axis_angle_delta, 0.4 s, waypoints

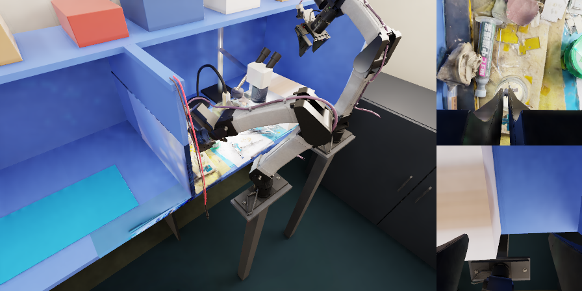R 274 -280 307, 50 -1 -86, -3 -100 -1, 87. L 263 334 81, 71 3 -70, -1 -100 -5, 5. Camera -284 658 713, 56 -44 -70, -62 -79 0

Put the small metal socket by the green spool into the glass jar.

right rotation: 0.02 -1.00 -0.06 0.1
left position: -0.1 -0.2 -1.3; rotation: -0.69 0.71 0.13 3.2; gripper: 0.0
